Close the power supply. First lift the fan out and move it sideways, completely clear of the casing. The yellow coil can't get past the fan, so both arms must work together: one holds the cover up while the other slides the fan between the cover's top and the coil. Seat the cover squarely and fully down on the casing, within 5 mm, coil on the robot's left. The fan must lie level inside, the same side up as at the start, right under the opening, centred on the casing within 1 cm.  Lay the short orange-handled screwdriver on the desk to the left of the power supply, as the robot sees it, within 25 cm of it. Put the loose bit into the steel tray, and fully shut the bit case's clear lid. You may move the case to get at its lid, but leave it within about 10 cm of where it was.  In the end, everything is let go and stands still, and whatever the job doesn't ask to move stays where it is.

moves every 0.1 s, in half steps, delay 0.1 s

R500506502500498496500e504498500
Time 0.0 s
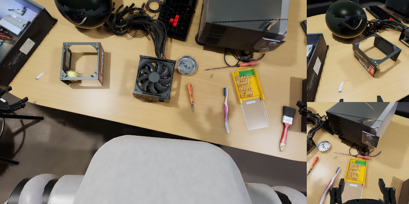C578 R610646283474560576595501532071e590636169 L374678297545559567584499445071e390622186

R501520506495490488500e514488503
R499542512490480479500e531476507
R495564515485470469500e541466510
R491584511480460462500e550458515
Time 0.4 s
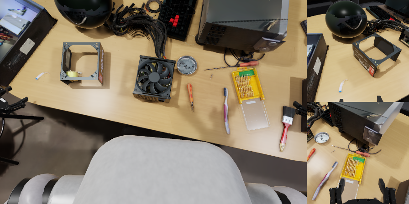C578 R611652285475566570591491541071e594633170 L374678297545559567584499445071e390622186

R486598505478450458500e556450520
R479610494475442456500e559446528
R476618478472436459500e558446534
R474620462470430463500e557446543
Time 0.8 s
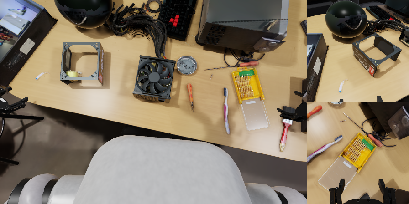C578 R608672285477584549562474574071e605623175 L374678297545559567584499445071e390622186

R477616448469428467500e553450547
R480606438469430471500e545456548
R483592433472434477500e537462547
R490574437474444485500e530470541
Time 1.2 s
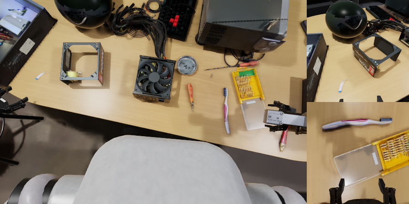C578 R605695274481596519510483598071e614614183 L374678297545559567584499445071e390622186

R495554448479458490500e521478532
R499532466487476493500e512486519
R498514484496492498500e505494508
R498504496
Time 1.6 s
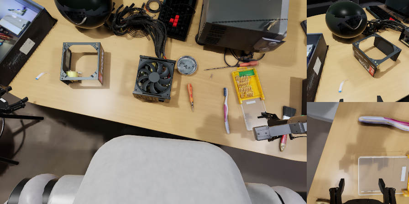C578 R604704266485599503484494599071e618610189 L374678297545559567584499445071e390622186

hold
hold
hold
R501510492500498500461
R503518486500498500461
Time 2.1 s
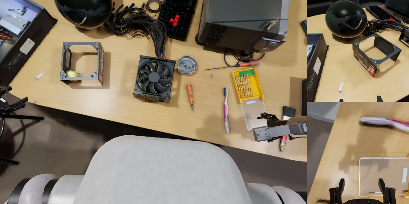C578 R604704265485599503484494598065e618610189 L374678297545559567584499445071e390622186

R502520482498500500473
R503520486498500500490
R501522490
R502514482e488514483
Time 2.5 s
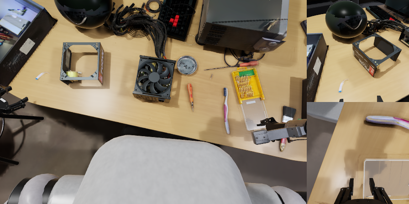C578 R604708263485599503483494598032e618610188 L374678297545559567584499445071e390622186

R501506474e481518470
R499502472500504500500
R499500470
R501498474
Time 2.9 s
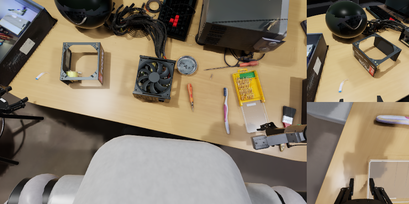C578 R604710258486599503484495599031e615611183 L374678297545559567584499445071e390622186

R501498474
R501500472
R501500470e472510467
R501500470500502500500e470512465
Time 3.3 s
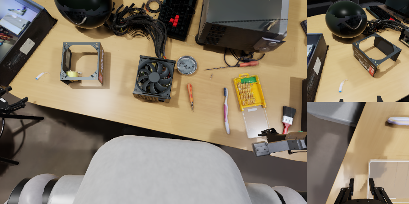C578 R605710252486599502484495599031e611611178 L374678297545559567584499445071e390622186

R499498474
R501498472
R503500470500502500500
R503500470
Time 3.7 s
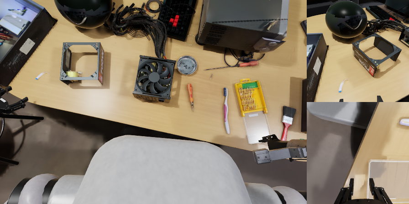C578 R605710246486599503485495599031e606612172 L374678297545559567584499445071e390622186

R501498470e469506471
R501498472500502500500e467510469
R501498474
R503498474
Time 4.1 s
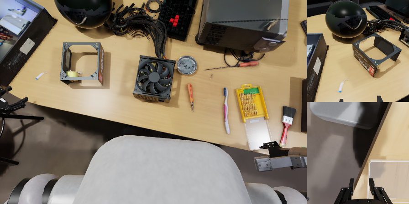C578 R605710240485599503486495599031e601613167 L374678297545559567584499445071e390622186

R503500472500502500500
R503500470e465506475
R503500470500502500500e463508474
R501498474
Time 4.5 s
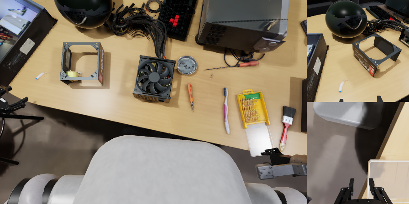C578 R606710234485599502486495599031e596612163 L374678297545559567584499445071e390622186

R502498478502502498500
R501500492510502499500
R499500506516502502500
R499502512522502504506e444536480
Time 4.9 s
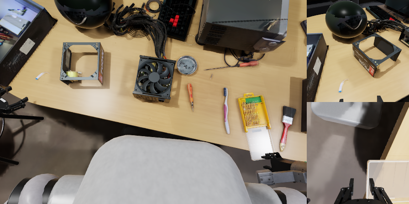C578 R606710232485599508487490599031e589613159 L374678297545559567584499445071e390622186

R502504516526502503506e432550479
R500504522528504503509
R500502520528502503506
R500502516526502503507e441542494
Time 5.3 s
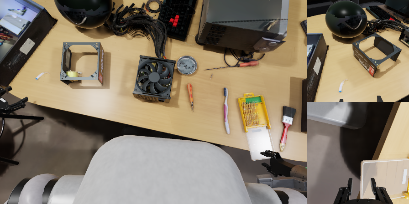C578 R605710235482595526487471595039e578620155 L374678297545559567584499445071e390622186

R502504516526504503505e443544498
R502502522528504503507
R502502518526504503505
R502502516524504504506
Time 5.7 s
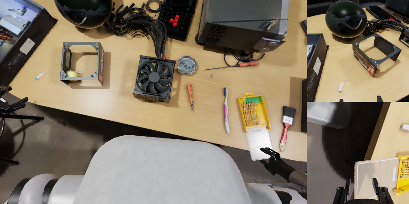C578 R605711239480588544488453588047e569626155 L374678297545559567584499445071e390622186

R501502514522502504500e490502499
R501486514512502501500e519466488
R497474506
R492466523
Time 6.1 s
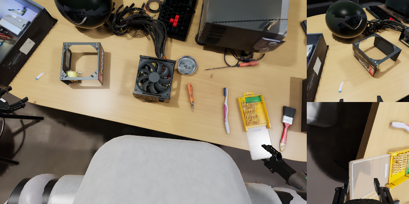C578 R605709242480581555491442581051e567627154 L374678297545559567584499445071e390622186

R496468537
R496476537
R497484530
R497488526
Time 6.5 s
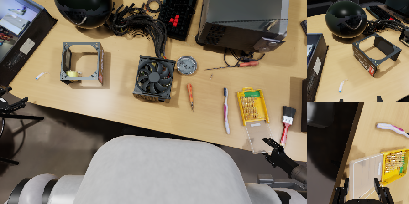C578 R604703248480581555491443582051e572623154 L374678297545559567584499445071e390622186

R495488529
R493488527
R492472539498498500500
R491456551496498500500
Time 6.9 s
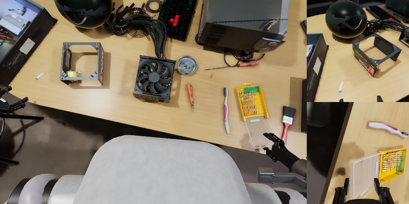C578 R603701254480582554491443582051e576623155 L374678297545559567584499445071e390622186

R493446549490496497494e546498519
R494446541483498496494e551502523
R497450547481498494492
R494460545477496494495
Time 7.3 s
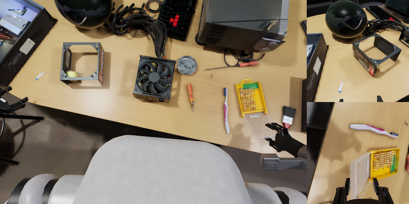C578 R602691262480587546492452587046e586621159 L374678297545559567584499445071e390622186

R494472539481496496494
R497480532485496495500
R497484528485496495500
R498488520492496497500e546470534
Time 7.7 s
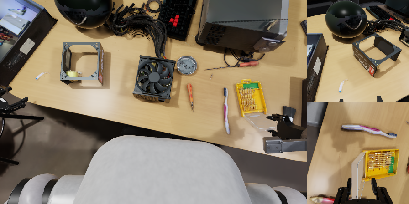C578 R601686269482593532490465593040e601618169 L374678297545559567584499445071e390622186

R500490522492498499500e546466538
R502494520484500498500
R501490526483498496500
R499490528485498495500
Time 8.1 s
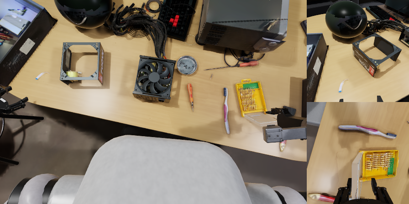C578 R601684273482596524489474596040e611613178 L374678297545559567584499445071e390622186

R499492530483500496500
R498494524486498497500e538472560
R496498524486498497494e535472563
R501502526484500498494
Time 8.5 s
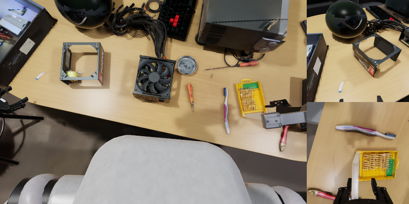C578 R600683278484598513488485598039e619609191 L374678297545559567584499445071e390622186

R498502524486498497500
R498504522486498497500
R496506524484498498500
R499508526484500498500
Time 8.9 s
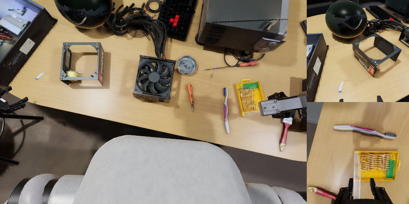C578 R599684283485599502488496599034e624605204 L374678297545559567584499445071e390622186

R499510526488500497510
R500512524488500497510
R498514524488498497507
R498514524490498497500
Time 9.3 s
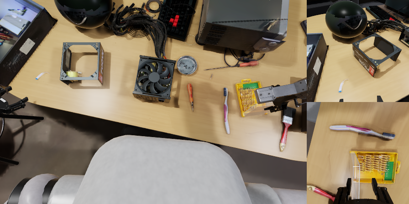C578 R599685288486599493488506599043e626601217 L374678297545559567584499445071e390622186

R498514520492500497500
R500518518494500499516
R500522518494500499516
R500524516494500499510e493474549
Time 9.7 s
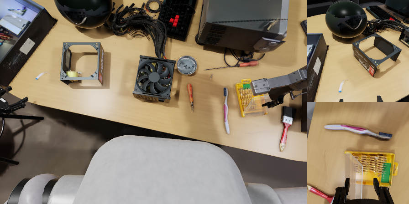C578 R598688293487598488488511599053e626598227 L374678297545559567584499445071e390622186

R498524516494500499500e491470551
R506516519
R502518520498498498507
R501526512496500498507
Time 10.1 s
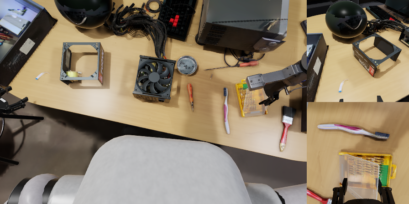C578 R598693296488598485488514598060e624594236 L374678297545559567584499445071e390622186

R501528510496500498505
R501526506e488484537
R501526506496500498505e486484538
R505524510498498496505
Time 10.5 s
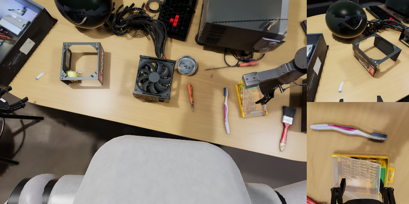C578 R597698298487598482488516598066e622592243 L374678297545559567584499445071e390622186

R501526512
R500522504498500500500
R499504508
R498488516e490488519
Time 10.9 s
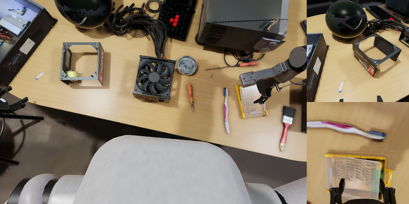C578 R597703300488598482488517598070e620592248 L374678297545559567584499445071e390622186

R491456511500500500482e498478500
R488430503500500498482
R468418485502500500465
R457414468502498502474
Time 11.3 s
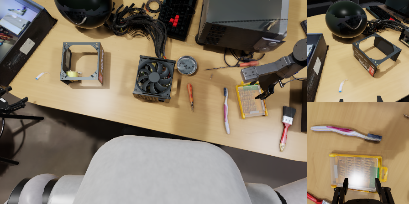C578 R595693301489597480489518598050e620588247 L374678297545559567584499445071e390622186

R454424466502498502469
R461436474502500502481
R478464486502500502490
R494486501
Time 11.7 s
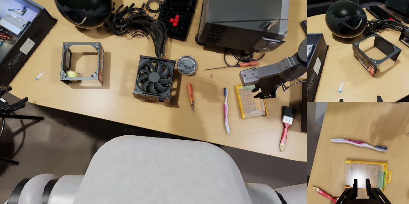C578 R587680294488597480488518598015e623587238 L374678297545559567584499445071e390622186

Re498490502
Re498490502
hold
hold
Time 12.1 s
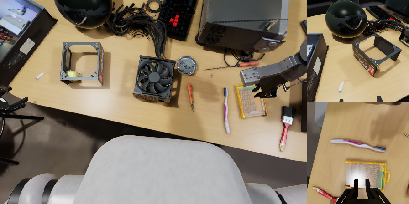C578 R587678294488597481488517598014e623586237 L374678297545559567584499445071e390622186

hold
hold
hold
hold
hold
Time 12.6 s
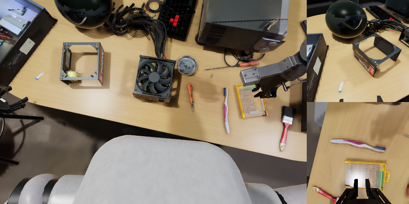C578 R587678294488598481488517598014e623586237 L374678297545559567584499445071e390622186

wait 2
R502500500e500500500
R508500499e502500496
R516500498502502500500e503500488
R528500499504506500500e504502479
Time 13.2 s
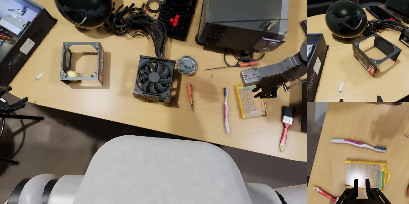C578 R588678294488598481488517598014e623586236 L374678297545559567584499445071e390622186

R534500499504508500500e505506473
R538502498504508502500e507508469
R540504496504508504500e507512465
R540506494506508503500e508518461
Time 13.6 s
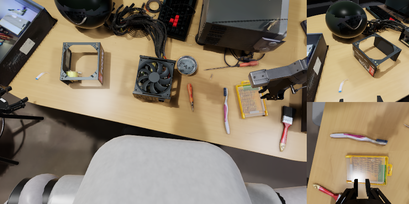C578 R594679293487598484492515599014e624587231 L374678297545559567584499445071e390622186

R536510494507508505500e508522459
R530514495507508507500e506528461
R522520496507506509500e506536463
R508526497507504513500e505544467
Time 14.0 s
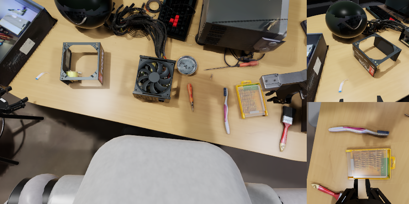C578 R601682291482598488495511599014e626592224 L374678297545559567584499445071e390622186

R496530500508500515500e504548476
R485532508510496515500e500554484
R471536511508494517500e499558492
R456546504504490518500e496570500
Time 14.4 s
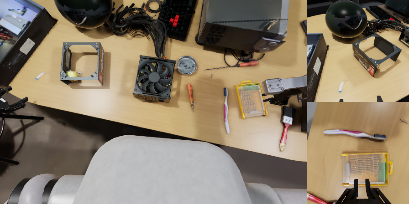C578 R599687292473596495493504600014e626599221 L374678297545559567584499445071e390622186

R436556506504482520500e493592511
R413560517504474522500e488614519
R394562525506466523500e483636530
R386556526506462519500e477652532
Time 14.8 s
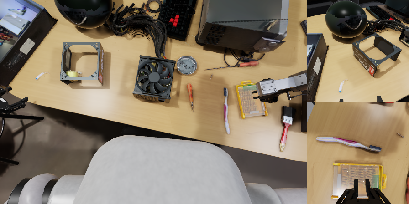C578 R589692297464593496481497598014e626599227 L374678297545559567584499445071e390622186

R406536522503464510500e474660521
R421516532507464505500e471662513
R427510536510462501500e471664509
R433504537512462497500e470664505
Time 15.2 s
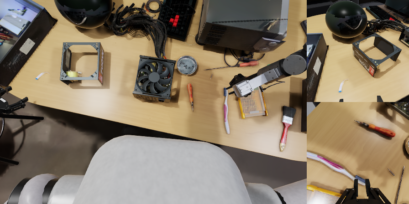C578 R569698303458590490456489589014e622600244 L374678297545559567584499445071e390622186

R441498536510462495500e472660505
R451492537511460491500e474650505
R464490538513462489500e476640504
R472486537511466487500e480626504
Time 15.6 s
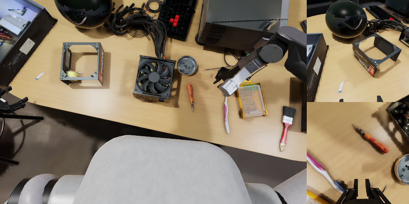C578 R558698310466593487432486572014e616600257 L374678297545559567584499445071e390622186

R484486538510468483500e482610506
R492482537510470483500e485594508
R497482532504472481500e482578516
R501482534500474480500e475564529
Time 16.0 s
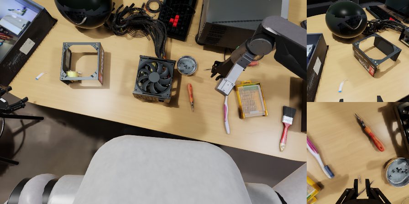C578 R557695316479597492417487554014e613599262 L374678297545559567584499445071e390622186

R503484534496478478500e468550537
R503486534492482479500e462538546
R501490530490486479500e459530550
R499494528486488479500e455524555
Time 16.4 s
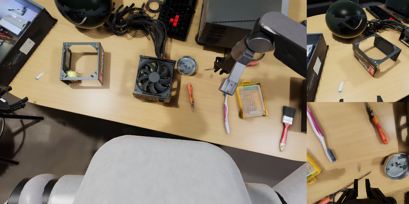C578 R559691320487599498410489543014e613599262 L374678297545559567584499445071e390622186

R501496526486490479500e455522555
R492500519482494484500e455522555
R491504515480496484500e455522555
R492504517480496484500e455522555
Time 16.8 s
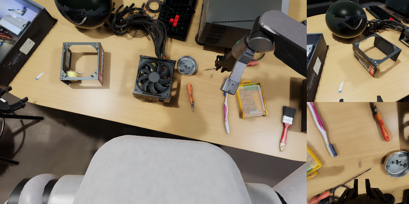C578 R560690322490600501408491539014e613599262 L374678297545559567584499445071e390622186

R491504515480496484500e455522555
R491504515480496484500e455522555
R491504515480498484500e455522555
R491504515480498484500e455522555
R491504515480498484500e455522555
R491504515480498484500e455522555
R491504515480498484500e455522555
R491504515480498484500e455522555
R491504515480498484500e455522555
R491504515480498484500e455522555
R491504515480498484500e455522555
R491504515480498484500e455522555
R491504515480498484500e455522555
R491504515480498484500e455522555
R491504515480498484500e455522555
R491504515480498484500e455522555
R491504515480498484500e455522555
R491504515480498484500e455522555
R491504515480498484500e455522555
R491504515480498484500e455522555
R491504515480498484500e455522555
R491504515480498484500e455522555
R491504515480498484500e455522555
R506498501500500498500e502498498
R522494504502500496500e505490493
R545486508505502493500e510480483
R573478507507504487500e517472472
R591470505507506485500e520468464
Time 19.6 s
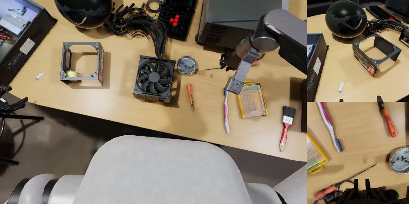C578 R567688323494600503408494539014e614597259 L374678297545559567584499445071e390622186

R605464501508508483500e524464455
R618460496508510483500e525464445
R621456488508510483500e526468437
R623456480509512485500e525474429
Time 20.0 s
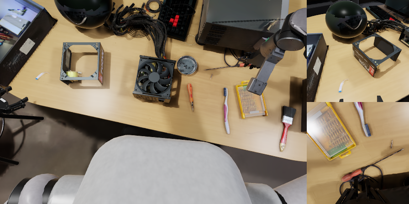C578 R588681322507599508410503543014e619590250 L374678297545559567584499445071e390622186

R614460470509512487500e524484423
R605468463507512491500e522496421
R586478457506512497500e520508422
R568490457506510499500e516522424
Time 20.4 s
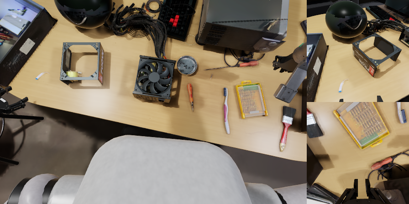C578 R611674315516598511414509550014e623588236 L374678297545559567584499445071e390622186

R544502461506506503500e513536430
R521514466507504507500e510546439
R497522474507500511500e505556449
R473526489505494514500e502562464
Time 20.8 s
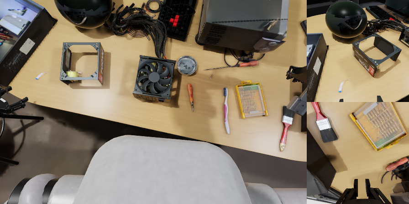C578 R619676307515598514415505552014e626595223 L374678297545559567584499445071e390622186

R457530496506492516500e498560478
R444534500503488514500e495572486
R424524520510482515500e492586497
R408514540512478517500e489582511
